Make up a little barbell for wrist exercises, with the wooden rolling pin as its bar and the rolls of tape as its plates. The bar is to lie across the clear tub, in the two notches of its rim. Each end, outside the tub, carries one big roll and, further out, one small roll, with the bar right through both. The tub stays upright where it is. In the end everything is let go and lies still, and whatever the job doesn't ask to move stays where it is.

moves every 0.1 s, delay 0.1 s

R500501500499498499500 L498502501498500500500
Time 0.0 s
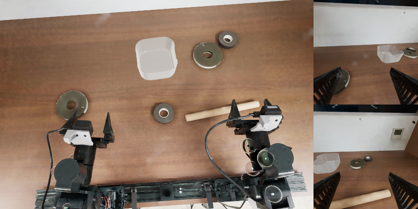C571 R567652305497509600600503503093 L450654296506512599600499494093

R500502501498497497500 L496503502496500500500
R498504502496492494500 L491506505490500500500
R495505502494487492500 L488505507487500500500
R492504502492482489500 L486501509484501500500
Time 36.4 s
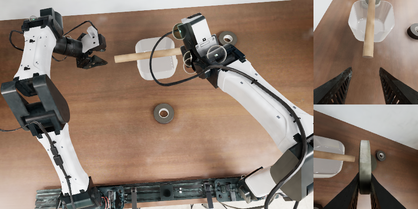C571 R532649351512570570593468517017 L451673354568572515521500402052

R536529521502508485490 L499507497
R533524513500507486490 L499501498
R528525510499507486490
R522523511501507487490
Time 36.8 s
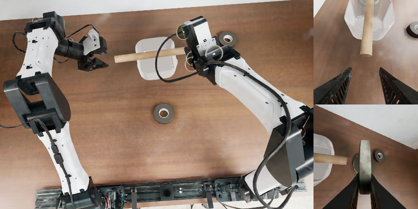C571 R537658357517570570591462515017 L451676353568572512520498402052

R519518511502507488490
R514517505501507488490
R509512502501507489490
R505506502502507490490
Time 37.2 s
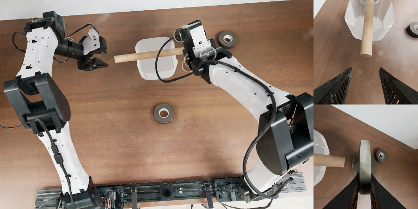C571 R537665360521570569590458515017 L451676353568572512520498402052

R504502501503507491490
R501496502504506493490
R501492503505507494490
R502490503505507494490
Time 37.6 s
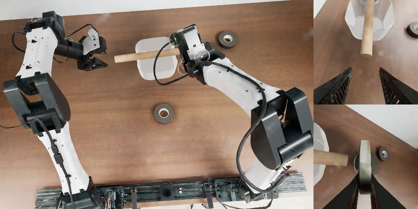C571 R535670359523570567588456516017 L451676353568572512520498402052

R501490504506507494490
R500488505506507494490
R500486506506507495490
R503485507507507495490
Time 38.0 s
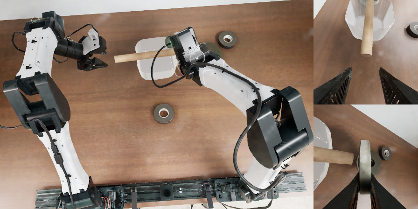C571 R533671358524571566588456516017 L451676353568572512520498402052

R507484508507507495490
R508484507507507494490
R508485507507507494490
R508485507506506494490
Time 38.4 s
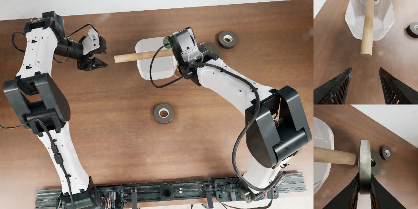C571 R532671358524570567588456515017 L451676353568572512520498402052

R508486506506506495490
R508489504504505495490
R508494502503504496490
R506497501502502497490
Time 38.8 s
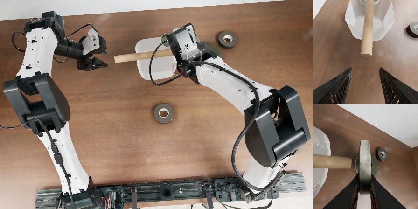C571 R533668359529567569587452509017 L451676353568572512520498402052

R503499500
hold
hold
hold
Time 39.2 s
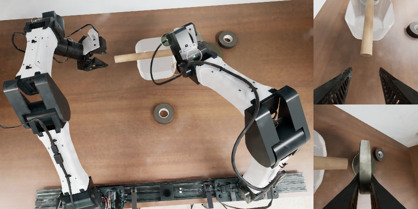C571 R534667359531566569587451508017 L451676353568572512520498402052

hold
R500502499
R500502499
R500502499
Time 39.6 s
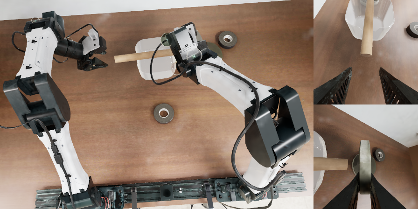C571 R534667360531565569587451507017 L451676353568572512520498402052

R501503498
R499503498 L500501500500499500462
R497503498 L500500500500500500462
R493504498499498499490 L500500499500500500483
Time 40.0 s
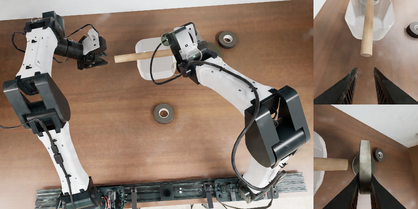C571 R534667360530565570587451508017 L451676353568572512520498402015

R489504498499497499490 L500500500
R486505498499497499490 L501501500
R485504499499497500490 L502501500
R486502500499497500490 L505501500
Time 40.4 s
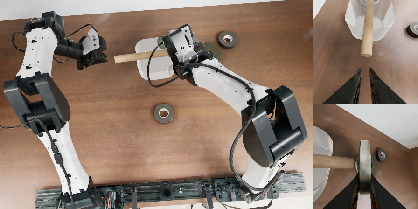C571 R530668359529566570586451511017 L451676353568572512520498402014

R488500502 L507501500500501500500
R490500503 L510502500500502500500
R492500504500499500490 L513502501500503500500
R494501504 L514502502500503500500
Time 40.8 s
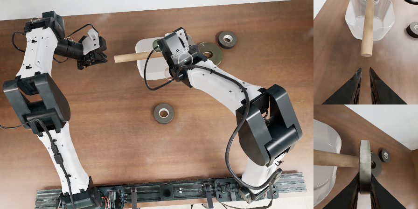C571 R527671358528566569586450513017 L451676353568572513520498402014

R495503503499499500490 L516502502500504500500
R496504503 L517502503501504500500
R496504502 L516500503501504500500
R496502502 L514499502501503500500
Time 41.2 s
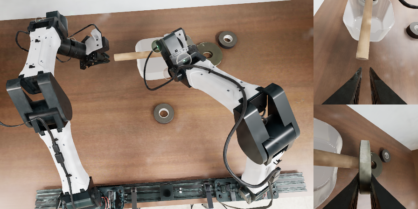C571 R527672358528566569585449514017 L453676353569572511518497402014

R496502502 L512500503
R496502502 L510500502
R495502502 L509500502
R495502502499499502490 L509500502
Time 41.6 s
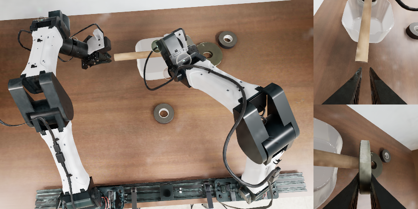C571 R527672358528566569585449513017 L454676354569572510517498402014

R495502502498499503490 L509500502
R494502502498499505490 L507500502
R495502501498499507490 L504500502
R496502500498499508490
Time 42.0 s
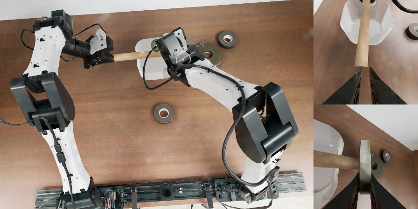C571 R526672359528567569586450514017 L456676354569572510516498401014

R497503500498499510490
R496503499497499512490
R495503498497499513490
R496503496496499513490
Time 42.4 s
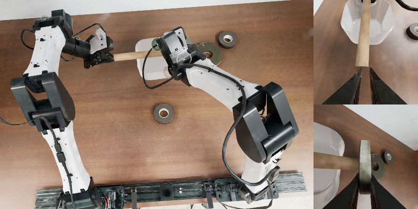C571 R526672360525568569588454513017 L456676354569572510516498401014

R497502496496499514490
R497501495496498515490
R496501494496498515490
R496501493496498516490
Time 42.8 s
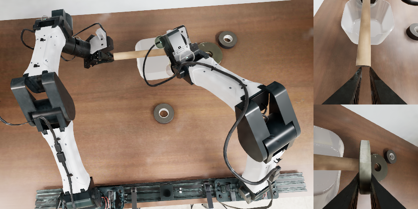C571 R526673361520570568591461513017 L457676354569572510516498401014

R495501492496497516490
R495501491495497518490
R495501490495497520490
R496501490495498521490
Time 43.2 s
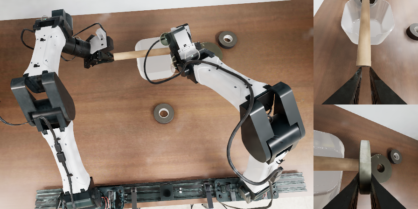C571 R526673361513572568595470513017 L457676354569572510516498401014

R497500489494498522490
R498499489494498521490
R499497489495498519490
R499495489495498516490
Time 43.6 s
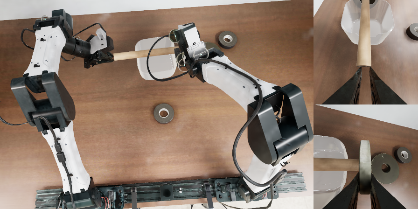C571 R526673361500576565598488514017 L457676354569572510516498401014

R499493489496498513490
R499491489497498510490
R500490490498499508490
R499490490498499507490
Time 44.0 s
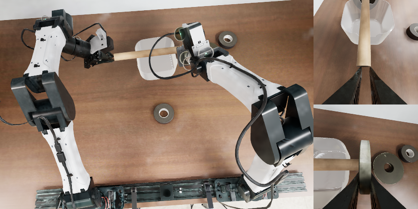C571 R526673361496577564599494514017 L457676354569572510516498401014

R500490490499499506490
R500490491499499506490
R500490491499499506490
R500490491499499506490
R500490491499499506490
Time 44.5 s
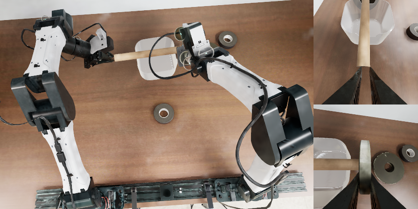C571 R526673361495577564599495514017 L457676354569572510516498401014

R500491494499499505490
R501492498500500504490
R501494500
R503496501
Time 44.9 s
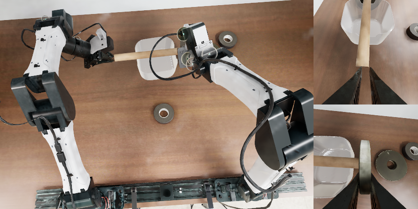C571 R525671358490578562599500516017 L457676354569572510516498401014

R502498501
R502499501
R502499501
R502498501
R501498501 L500500501
R500497501501502499490 L500500502
R498496500501503499490 L501500504501501500500
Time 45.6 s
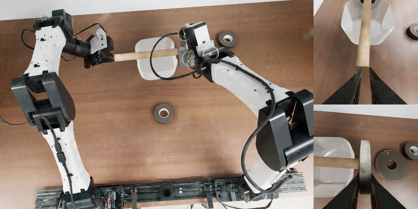C571 R525671358490578562599501515017 L457676354569572510516499401014

R495495500501503499490 L502501503
R490494500502503499490 L503501502501501500500
R484494501 L505501501
R479494501 L506501501500502500500
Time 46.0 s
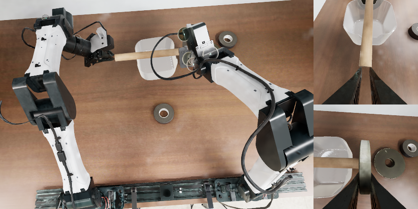C571 R526671358493578562599500511017 L457676356569572511515500401014

R480494502 L505501500
R482493505 L504501499
R483493507 L503501498
R483494507 L503501498
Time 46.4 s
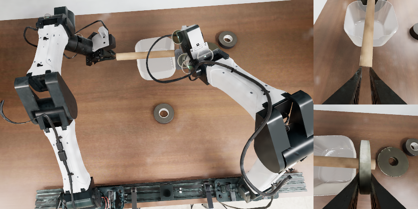C571 R523671356493578562599500511017 L458676357569572511514502401014

R483496506 L503501497
R481499506 L503501497
R480500505 L502501497
R482500506 L502501497
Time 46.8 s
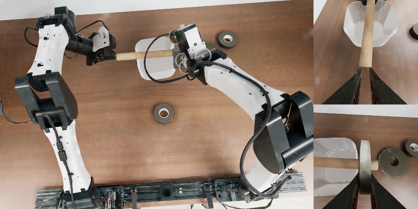C571 R521669356493577563599500510017 L459676357569572511514502401014

R484502506 L501501498
R487504506
R488505506
R488505506
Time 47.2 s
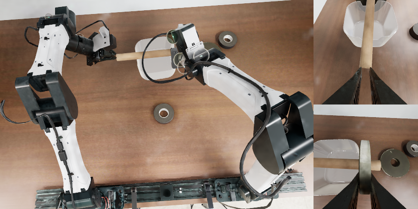C571 R519668356493577563599501510017 L459676357569572511514501401014

R490505505
R495505502
R496505501
R497504499
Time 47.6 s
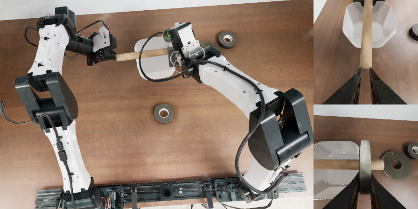C571 R518669358494577564599499510017 L459676357569572510514501401014

R497503499
R498501499
R498501500
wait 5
R499501500 L497500500
R499502500 L495499499
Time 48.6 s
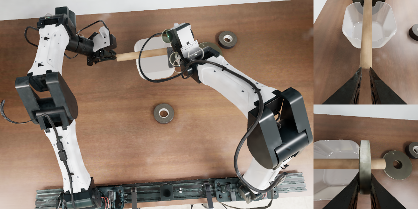C571 R517670358494577564599499511017 L459676356569572510514501401014

R499505500499500500490 L494495497
R500507500498500499490 L492490495500498500500
R500508499 L499480490500495498500
R501508499 L507470484499492497500
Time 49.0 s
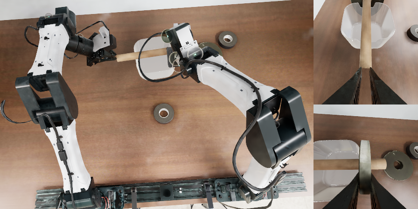C571 R517670358494577564599499511017 L459676355570571509514499401014

R501506498 L515462479497489496500
R501505498 L521455478498486495500
R502502498 L526451479498486494500
R504501499499501499514 L529449476497485492500
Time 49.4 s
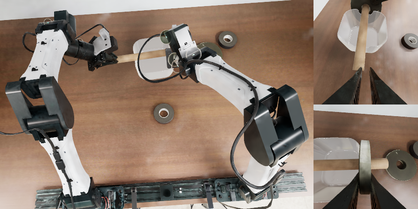C571 R516672358493578562599500512017 L463671349570570513524495403014

R504501499 L528451476496485491500
R504501499 L526454474495484491500
R507508495498501498490 L526456473495483490512
R508510494497501497490 L526457471494483490512
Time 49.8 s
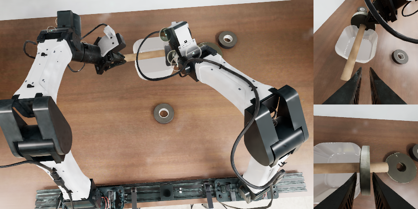C571 R515670359492576564599501512027 L472660343571567521536491407017

R508510494497501497495 L523459470493483490506
R507509493497500498536 L521461469493483490509
R507508492497500498536 L520463468493481490509
R506504493498500498516 L516468471493483491505
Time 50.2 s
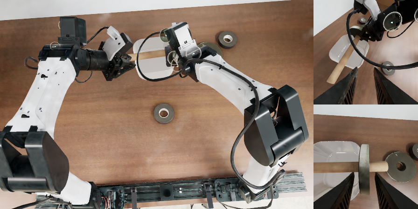C571 R516671359493577563599500512047 L480649335573562529549484414032

R504494493 L513470469492481492510
R503486491 L511473468492479492509
R503484491 L507478473493482493500
R504474489501501501500 L505477472493481492509
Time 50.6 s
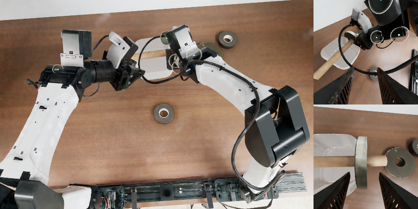C571 R517672356494579561599498512055 L486641325573558537559474424043

R507470485 L503480469493478492509
R504474489 L502485475494482494500
R513475496498502502500 L498483474495480493506
R524482498492504501500 L496486472494478492506
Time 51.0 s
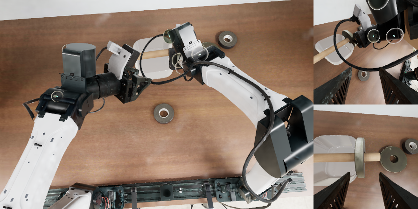C571 R520666351496581558599498511055 L490635316570555545569464437055

R530485509490505502506 L494489468494478492505
R534485524491506505506 L492487473496479492500
R533495526490505504500 L490491478496480493500
R531511523487503503505 L490496483496482494500
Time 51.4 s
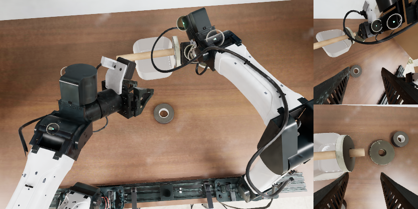C571 R531661353500587549600498503061 L490631306567553552574456450059

R530518521486502503505 L489497485497484495500
R530518522486502503500 L489499486497485496500
R521511519491500503500 L490500490498488497500
R520513519492500503500 L490501495499491498500
